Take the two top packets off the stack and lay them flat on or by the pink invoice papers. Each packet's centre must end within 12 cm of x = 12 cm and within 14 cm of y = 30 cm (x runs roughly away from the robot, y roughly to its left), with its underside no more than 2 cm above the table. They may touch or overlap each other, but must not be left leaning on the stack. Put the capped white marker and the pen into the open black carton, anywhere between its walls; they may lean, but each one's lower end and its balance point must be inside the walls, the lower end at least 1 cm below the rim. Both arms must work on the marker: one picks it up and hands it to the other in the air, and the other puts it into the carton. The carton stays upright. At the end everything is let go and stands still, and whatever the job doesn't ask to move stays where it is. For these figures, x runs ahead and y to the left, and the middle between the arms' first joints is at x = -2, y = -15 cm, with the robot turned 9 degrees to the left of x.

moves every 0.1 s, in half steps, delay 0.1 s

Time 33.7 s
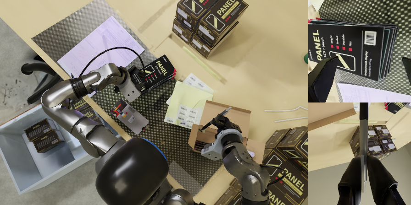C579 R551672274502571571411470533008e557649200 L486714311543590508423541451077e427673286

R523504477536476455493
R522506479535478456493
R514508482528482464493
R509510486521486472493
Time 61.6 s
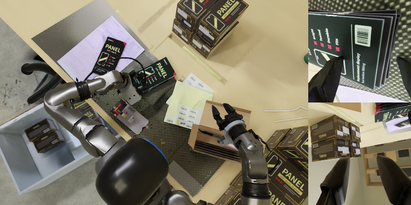C579 R552684285473558577404490474034e561655205 L484725314537591520421542457064e427675286

hold
hold
L494506499
L490510497
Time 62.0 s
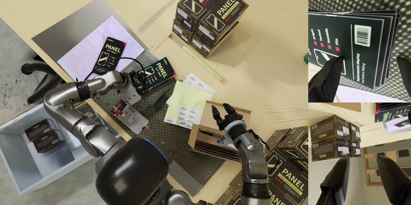C579 R552684285473558577404490474034e561655205 L484725314537591520421542457065e427676285

L482510493504500492487
L477508490508500487487
L476506488509500486484
L479504488509500486490
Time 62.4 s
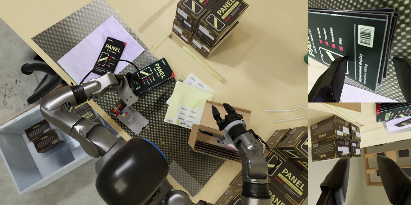C579 R552684285473558577404490474034e561655205 L483725314546586524425552458052e424677281

L480504490511500482488
L483506490513502480491
L486506491515502476489
L486506491516502475493
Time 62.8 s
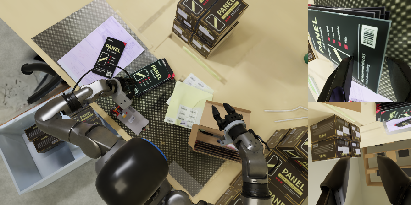C579 R552684285473558577404490474034e561655205 L480724313557576531434565462038e420679273

L486506491517502472492
L487506492518502471495
L490506493511502482500
L492508493504502495500
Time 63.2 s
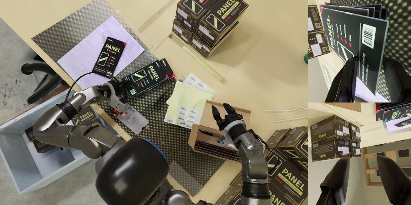C579 R552684285473558577404490474034e561655205 L478724313570560539448580470029e418682265

L497506492
L497506492
L497506492
L497506492
L497506492
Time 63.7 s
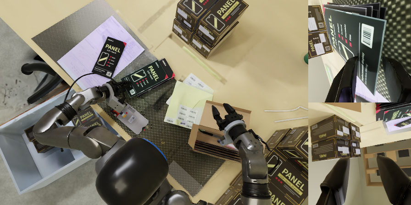C579 R552684285473558577404490474034e561655205 L478724313571558540449582472029e418682264

L498506494
L499506496
L499506496
L499506496
L499504496
L500500497498500501505
L503494498498500501505
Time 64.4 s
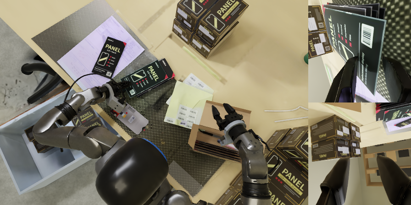C579 R552684285473558577404490474034e561655205 L478724312571558540449581472030e418682264

L511492502
L519490508
L516482508499500496491
L508476504499500496491
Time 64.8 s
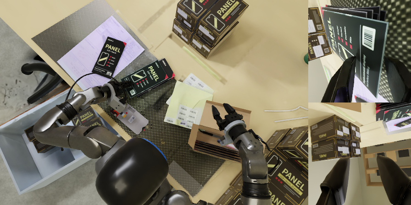C579 R552684285473558577404490474034e561655205 L479724312570560539447580472032e418682265

L508460504499500496491
L510444507502500496495
L517430510504500495492
L520422513504500495494
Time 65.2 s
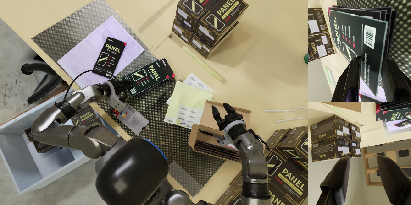C579 R552684285473558577404490474034e561655205 L479720312570561538446579471022e417680266

L525420513502500493491
L526424515501498494494
L526434515501498494494
L524444515501498494495
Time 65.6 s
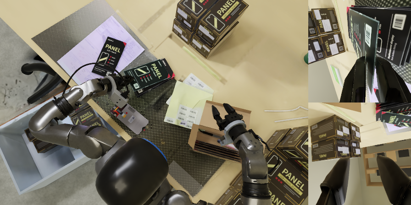C579 R552684285473558577404490474034e561655205 L482708314570561538446579472011e417677268

L511434512501496494491
L500422510501494494493
L448432537499474488495
L406442568499452478500
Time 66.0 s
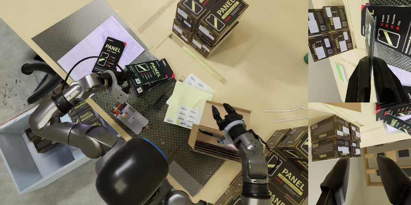C579 R552684285473558577404490474034e561655205 L483697316569560540448580470005e418675270

L369462589499438478500
L359474592501436482496
L352488587503438490496
L347498583502438496496
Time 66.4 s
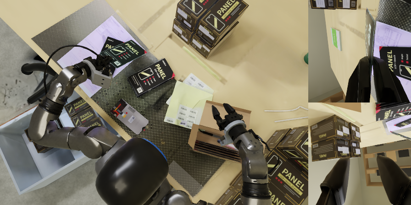C579 R552684285473558577404490474034e561655205 L461693330556556561470583453005e416678264

L350508576501444504496
L352516569500446510496
L384512553501460512496
L412514536503472510496
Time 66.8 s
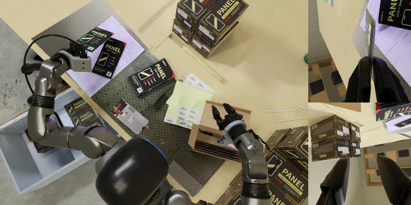C579 R552684285473558577404490474034e561655205 L436696342531559574484580443005e417678265

L454502522504486505496
L480494513504494502496
L499488508
L500488507506500498496
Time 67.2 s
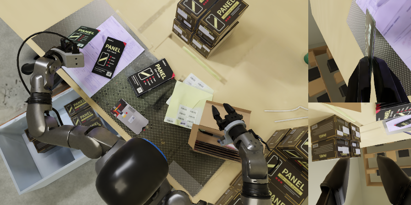C579 R552684285473558577404490474034e561655205 L427699345522561576486579440005e417677267

L500488507506500498496
L500488507506500498496
L500488507506498498496
L502488506506500498496
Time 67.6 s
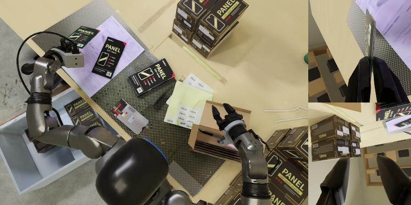C579 R552684285473558577404490474034e561655205 L427699345522561576486579440005e417677267

L502490506
L502490506
L501490504
L501490504
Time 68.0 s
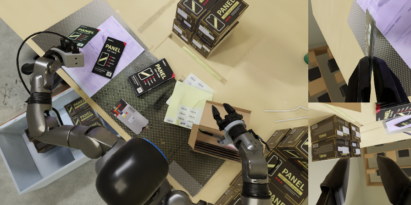C579 R552684285473558577404490474034e561655205 L427698345522561576486579441005e417677267

L501490504
L501492504
L501492504
L501492504
L501492504
L501492504
L500492503
L500494503
L500496503
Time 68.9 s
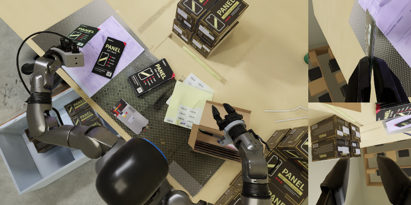C579 R552684285473558577404490474034e561655205 L427698346522560577486580442005e417677267

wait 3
L500510500
L498524501503500500496
L497534500
L496536498
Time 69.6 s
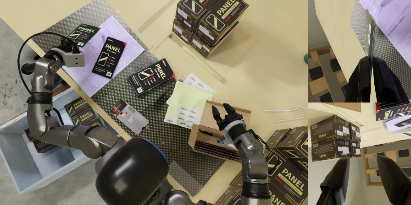C579 R552684285473558577404490474034e561655205 L427699346522558578487581443005e417678267

L496542488500500503514
L494548479500500503508
L493550475498500501507
L497546477
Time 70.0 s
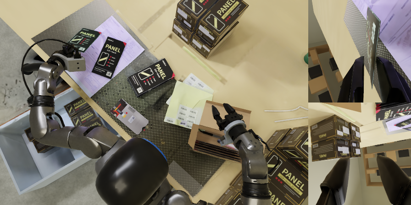C579 R552684285473558577404490474034e561655205 L426706344521558579487582444014e417681265

L499546478
L500546480
L501548482498504501505
L500550483498502501505
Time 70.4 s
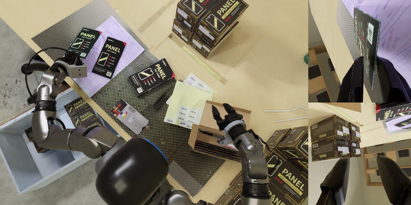C579 R552684285473558577404490474034e561655205 L425714341521558579487582444016e418684262

L498552484497502502506
L498552487
L496536478
L491520469
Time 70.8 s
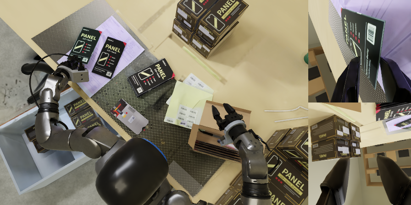C579 R552684285473558577404490474034e561655205 L425721339522558579486582444023e418686260

L493506460
L494500459
L496472465
L498444474
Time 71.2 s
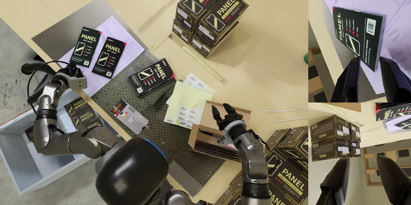C579 R552684285473558577404490474034e561655205 L423723333521559578485581443023e418685255

L502428486
L504430492
L503458498
L504480499
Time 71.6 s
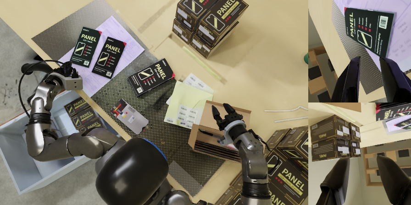C579 R552684285473558577404490474034e561655205 L423712330522559578484581444023e416680252

L500496497
L499500496
L499502496
L499502496
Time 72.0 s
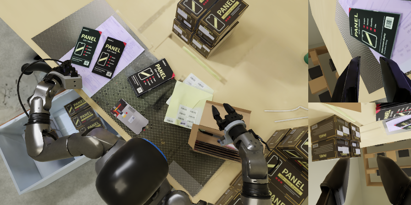C579 R552684285473558577404490474034e561655205 L423710331522558578484581444023e416680251

L499502496
L499502496
L499502496
L499502496
L499502496
L499502496
L499502496
L499502496
L499502496
L499502496
L499502496
hold
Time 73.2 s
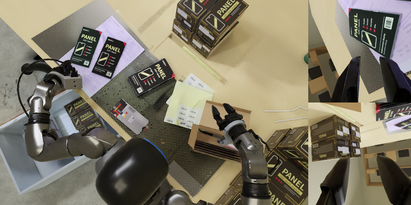C579 R552684285473558577404490474034e561655205 L423710330522558578484581444023e416680251

L499502496
L499502496
L499502496
L498502497
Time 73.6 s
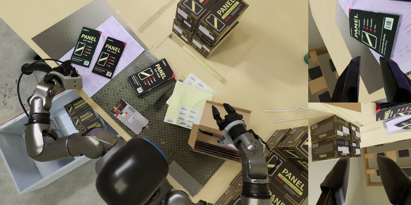C579 R552684285473558577404490474034e561655205 L423710330522558578484581444023e416680251

L498502497
hold
hold
hold
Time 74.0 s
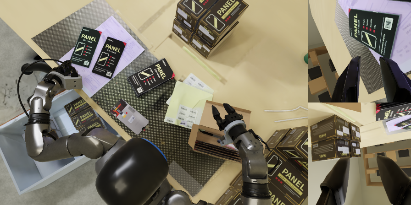C579 R552684285473558577404490474034e561655205 L423710330522558578484581444023e416680251

done
